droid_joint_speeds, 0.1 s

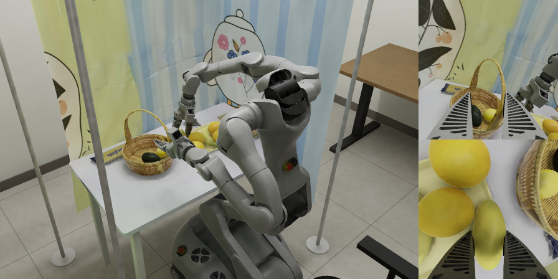R joints 20 -12 -116 -51 2 30 54, 614 -5 38, 11 17 -98, 36 91 20, 64. L joints 130 3 -16 -167 -34 31 1, 410 226 244, 97 -12 -22, -6 -96 29, 70. Camera -853 1010 1237, 64 -53 -56, -64 -77 0

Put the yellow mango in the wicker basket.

[-0.01, -0.01, -0.01, -0.03, -0.01, -0.03, 0.00, 0.55, 0.00, 0.00, 0.00, 0.00, 0.00, 0.00, 0.00, 0.42]
